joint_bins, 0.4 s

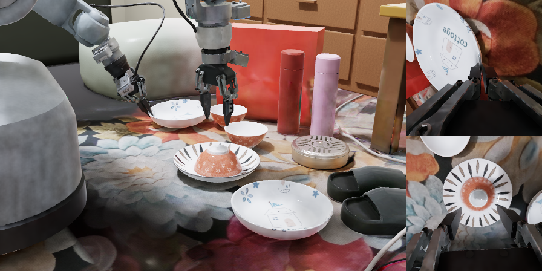R joints -5 55 -73 99 128 -26 60, 348 -96 127, 6 1 -100, 25 -97 1, 62. L joints 79 -43 -1 -90 55 0 22, 327 281 27, 47 -22 -86, -78 36 -52, 5. Camera -91 -918 444, 41 84 -36, 90 -44 0

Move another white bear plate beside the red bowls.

128 128 128 128 128 128 128 159 130 129 127 125 127 130 128 0
